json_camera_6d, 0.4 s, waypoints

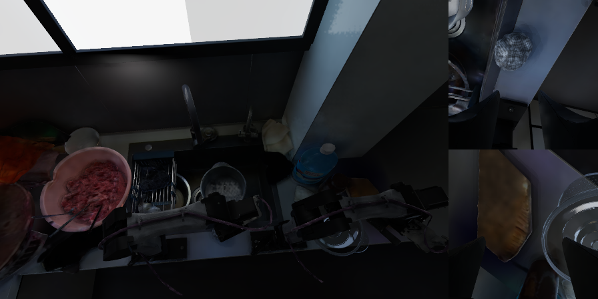R 550 229 801, 45 53 72, -76 66 -1, 87. L -5 278 817, 18 42 89, 41 79 -46, 44. Camera 977, -2 -47 -88
{"right": {"position": [0.550, 0.229, 0.801], "rotation": [0.478, 0.536, -0.696, -0.755, 0.655, -0.014], "gripper": 0.087}, "left": {"position": [-0.005, 0.278, 0.817], "rotation": [0.895, -0.446, 0.030, 0.408, 0.788, -0.461], "gripper": 0.044}}

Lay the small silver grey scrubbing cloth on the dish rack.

{"right": {"position": [0.551, 0.229, 0.801], "rotation": [0.477, 0.536, -0.696, -0.755, 0.655, -0.013], "gripper": 0.087}, "left": {"position": [-0.015, 0.286, 0.841], "rotation": [0.887, -0.456, 0.069, 0.440, 0.794, -0.420], "gripper": 0.084}}
